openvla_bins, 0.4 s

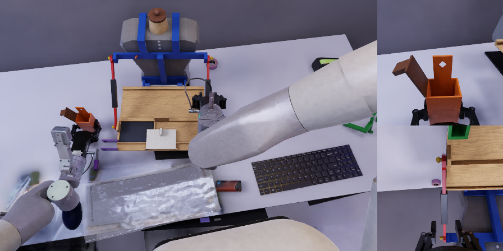R 54 -79 721, 3 -41 91, -100 -2 3, 33. L -339 -5 878, 2 -79 62, 100 2 -1, 46. Camera 848, 0 -39 -92

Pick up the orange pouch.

128 128 128 128 128 128 123 128 120 109 128 128 128 1
